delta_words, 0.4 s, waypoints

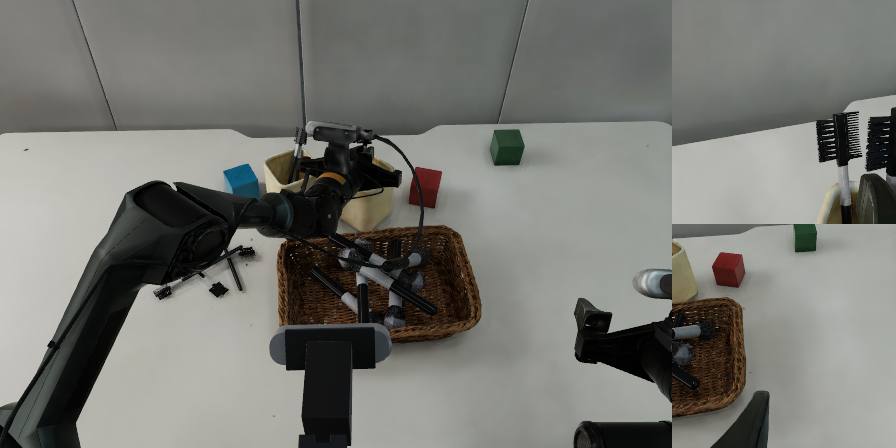R 310 546 356, 2 51 86, 100 5 -5, 101. L 47 699 771, 38 27 89, 93 -13 -35, 12. Camera 834, 0 75 66, 100 0 0

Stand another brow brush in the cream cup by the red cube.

R right 0 tipaway 0 L left 3 up 7 near 8 tipaway 0 open 20
